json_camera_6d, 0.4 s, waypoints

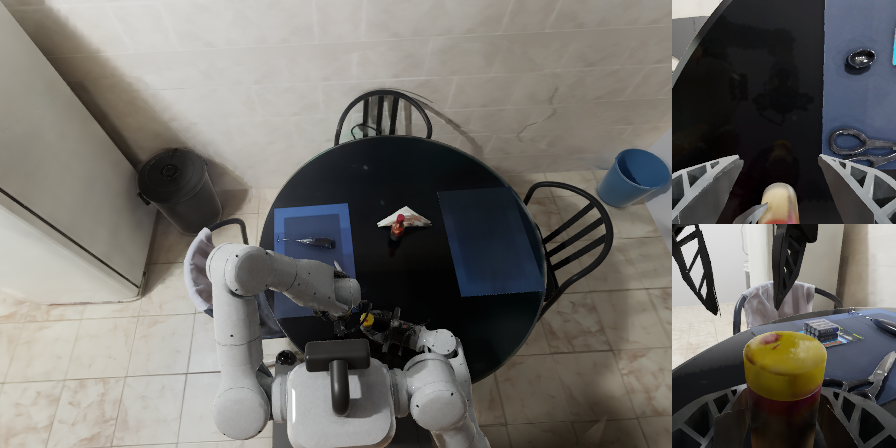R 100 326 1287, -91 -20 37, 37 -81 45, 41. L 14 305 1245, 2 48 88, -5 -88 48, 52. Camera 1356, -2 -48 -88
{"right": {"position": [0.100, 0.326, 1.287], "rotation": [-0.210, -0.547, -0.810, 0.365, -0.813, 0.454], "gripper": 0.041}, "left": {"position": [0.014, 0.305, 1.245], "rotation": [-0.998, 0.055, -0.007, -0.052, -0.877, 0.478], "gripper": 0.052}}

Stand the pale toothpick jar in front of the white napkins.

{"right": {"position": [0.137, 0.278, 1.312], "rotation": [-0.198, -0.557, -0.807, 0.454, -0.781, 0.428], "gripper": 0.028}, "left": {"position": [0.000, 0.300, 1.245], "rotation": [-0.999, 0.054, -0.009, -0.052, -0.878, 0.476], "gripper": 0.053}}
